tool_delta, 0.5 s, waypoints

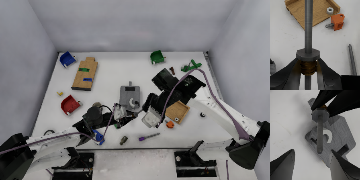R 62 633 289, -57 81 -15, -76 -45 47, 42. L -1 695 287, 94 10 32, 31 8 -95, 20. Camera 852, 1 85 53, 100 -1 0

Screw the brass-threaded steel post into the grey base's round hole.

R497505521498499500499 L500500500500500500480
